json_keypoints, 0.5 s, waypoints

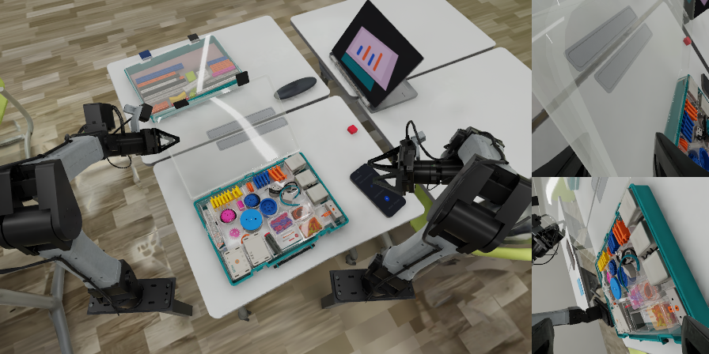R 252 -321 160, 29 85 -44, -15 -41 -90, 79. L 395 218 120, 39 -78 -48, -39 -62 68, 41. Camera -95 -18 830, 45 -3 -89, -5 -100 1
{"right": {"points": [217.7, -423.4, 213.1, 259.4, -300.6, 205.1, 244.6, -341.8, 115.7]}, "left": {"points": [347.5, 312.2, 178.0, 382.9, 199.5, 141.0, 406.7, 236.9, 99.7]}}

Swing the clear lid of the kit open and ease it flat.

{"right": {"points": [217.2, -423.0, 212.4, 258.8, -300.2, 204.4, 243.8, -341.1, 115.2]}, "left": {"points": [372.4, 319.2, 137.3, 417.4, 206.8, 109.1, 422.3, 240.9, 54.8]}}
